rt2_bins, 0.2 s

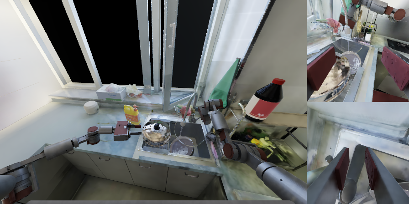R 739 -453 329, 35 -29 -89, -94 -15 -32, 21. L 513 115 477, 14 -98 -17, -97 -17 17, 62. Base. Camera 55 0 1034, 82 2 -58, 0 -100 -3

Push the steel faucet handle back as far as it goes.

0 130 127 127 128 128 129 193 128 128 128 128 128 128 66 128 128 128
